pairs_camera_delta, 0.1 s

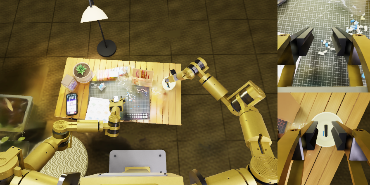R 212 -90 1359, -11 1 99, 94 -33 10, 25. L -149 41 1410, -5 -26 96, 99 -11 3, 34. Camera 1379, -2 -34 -94

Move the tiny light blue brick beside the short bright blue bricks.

R: position x=+0 y=+0 z=+0 grip=+1 | L: position x=+0 y=-1 z=+3 rotation rx=+0.0 ry=-0.3 rz=-1.0 grip=-23
